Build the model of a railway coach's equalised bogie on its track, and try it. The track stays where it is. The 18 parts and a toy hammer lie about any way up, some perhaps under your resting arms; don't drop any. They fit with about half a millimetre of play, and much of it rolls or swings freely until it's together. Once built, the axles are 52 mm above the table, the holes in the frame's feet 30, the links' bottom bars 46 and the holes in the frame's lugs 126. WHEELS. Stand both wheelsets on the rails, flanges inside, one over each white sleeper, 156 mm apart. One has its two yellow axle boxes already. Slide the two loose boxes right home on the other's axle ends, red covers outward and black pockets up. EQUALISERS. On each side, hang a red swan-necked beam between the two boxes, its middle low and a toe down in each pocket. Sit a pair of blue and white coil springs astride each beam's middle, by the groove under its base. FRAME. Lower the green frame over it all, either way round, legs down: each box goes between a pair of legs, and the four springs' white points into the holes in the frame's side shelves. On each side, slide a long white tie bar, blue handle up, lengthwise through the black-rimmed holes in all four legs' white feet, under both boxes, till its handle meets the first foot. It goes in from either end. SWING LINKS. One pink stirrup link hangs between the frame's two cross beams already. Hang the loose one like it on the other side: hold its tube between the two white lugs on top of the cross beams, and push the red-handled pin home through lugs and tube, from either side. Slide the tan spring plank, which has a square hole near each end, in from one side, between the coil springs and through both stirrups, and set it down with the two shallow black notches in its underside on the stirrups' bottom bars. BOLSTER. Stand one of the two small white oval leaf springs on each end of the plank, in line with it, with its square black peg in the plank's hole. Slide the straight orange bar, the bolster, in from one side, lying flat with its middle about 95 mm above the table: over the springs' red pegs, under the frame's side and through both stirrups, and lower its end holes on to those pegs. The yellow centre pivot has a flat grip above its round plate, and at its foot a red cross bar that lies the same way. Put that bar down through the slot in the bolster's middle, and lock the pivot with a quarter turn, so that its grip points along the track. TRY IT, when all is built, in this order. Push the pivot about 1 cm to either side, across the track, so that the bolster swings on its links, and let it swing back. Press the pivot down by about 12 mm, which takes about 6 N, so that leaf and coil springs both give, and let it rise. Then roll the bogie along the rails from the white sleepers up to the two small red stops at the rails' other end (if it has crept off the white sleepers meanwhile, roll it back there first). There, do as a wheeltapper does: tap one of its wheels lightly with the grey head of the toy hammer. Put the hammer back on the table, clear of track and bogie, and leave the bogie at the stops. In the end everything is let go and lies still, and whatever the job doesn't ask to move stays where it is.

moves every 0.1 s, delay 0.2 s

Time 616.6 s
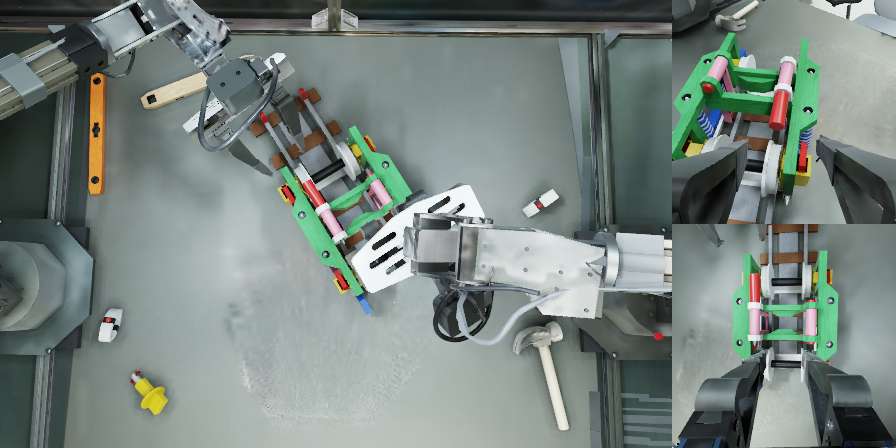C583 R525662272473594522584511553033 L489674293557552436575500566045

R518506495 L494503501500497501500
R517506495500499500500 L494503500500497501500
R514506496 L495502500
R511507497 L496502500500498500500
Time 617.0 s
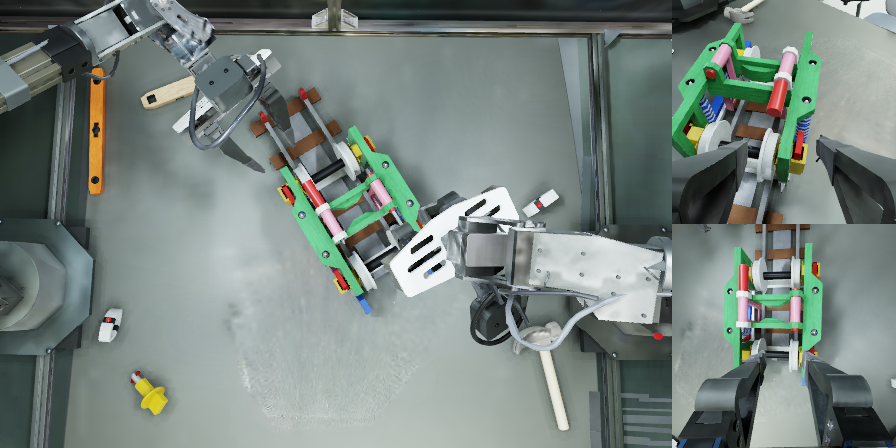C583 R532661271471593522583514554033 L487674294559552438573500569045

R508508496500499499500 L497503499
R507509497 L498502499
R506508497 L498502499
R506508497500499499500 L498502499
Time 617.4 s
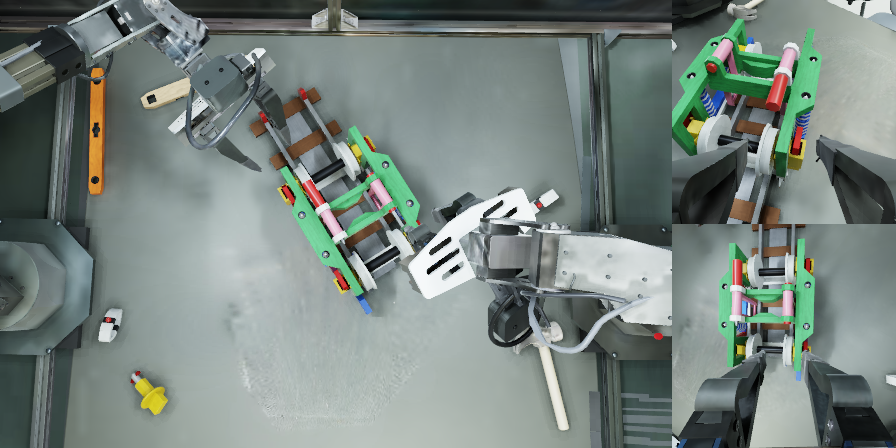C583 R534661270470593522583515554033 L486675294559552439572501570045

R506507497 L499502499
R506507497
R504508497
R502509497
